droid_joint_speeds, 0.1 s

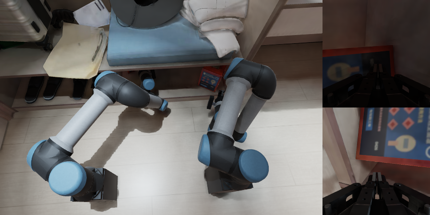R joints -208 -6 120 -268 -81 -94, 551 -440 81, 87 -27 -42, 40 -13 91, 1. L joints -217 -3 64 -203 -44 61, 838 115 59, 87 25 -42, -41 -11 -91, 1. Camera -108 -2 1175, 46 -2 -89, -6 -100 -1

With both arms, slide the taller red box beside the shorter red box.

[0.00, 0.00, 0.00, 0.00, 0.00, 0.00, 1.00, 0.03, -0.05, 0.16, -0.13, -0.02, 0.02, 1.00]
